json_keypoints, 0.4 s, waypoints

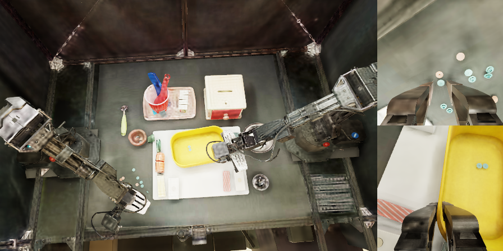R -76 -91 51, -12 54 -83, 97 26 2, 5. L -192 223 12, -1 0 -100, 54 84 -1, 20. Camera -289 27 976, 36 -2 -93, -6 -100 -1
{"right": {"points": [-61.0, -156.5, 151.0, -88.1, -94.6, 51.0, -63.8, -88.1, 51.6]}, "left": {"points": [-191.4, 223.0, 132.5, -181.5, 239.4, 12.4, -202.7, 206.0, 12.6]}}

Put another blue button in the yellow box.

{"right": {"points": [-61.1, -156.2, 151.1, -85.8, -93.7, 51.2, -66.5, -88.5, 51.7]}, "left": {"points": [-190.9, 226.7, 123.3, -184.2, 238.0, 3.6, -195.0, 221.1, 3.1]}}
